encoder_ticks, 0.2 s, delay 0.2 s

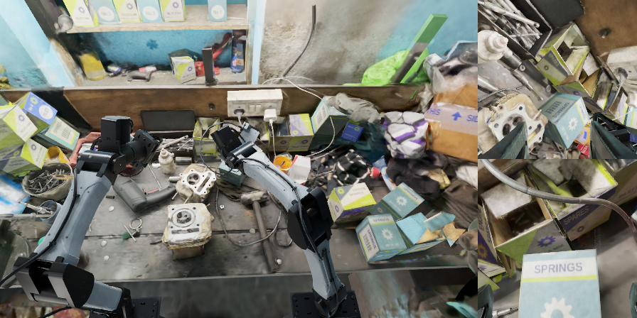R joints 36 124 113 -45 33 56, 488 -63 173, 71 -16 -69, -42 -88 -22, 97. L joints -10 88 90 -44 10 -59, 420 208 291, 69 -30 -66, 41 -58 70, 43. Camera -98 -24 965, 57 -3 -82, -3 -100 1
2462,3456,3336,1535,2424,2690,97,1935,3049,3074,1546,2163,1373,43

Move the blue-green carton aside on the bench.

2463,3463,3315,1569,2420,2704,98,1935,3048,3074,1546,2163,1373,44
